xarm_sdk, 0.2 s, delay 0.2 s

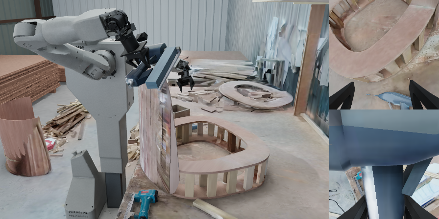R 342 -591 641, 41 31 -86, 89 -36 30, 41. L 485 216 315, 12 -78 -61, -94 11 -32, 70. Camera 560 -1745 881, -11 93 -34, 99 12 0
right.set_servo_cartesian([342.5, -591.4, 640.5, 161.0, -24.7, 76.1])
right.set_gripper_position(385)
left.set_servo_cartesian([484.6, 216.3, 315.4, -152.4, -46.1, -117.4])
left.set_gripper_position(661)

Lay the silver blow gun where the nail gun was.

right.set_servo_cartesian([339.0, -646.5, 626.5, 157.6, -24.6, 76.3])
right.set_gripper_position(0)
left.set_servo_cartesian([483.1, 245.6, 255.9, -161.3, -39.1, -109.4])
left.set_gripper_position(658)
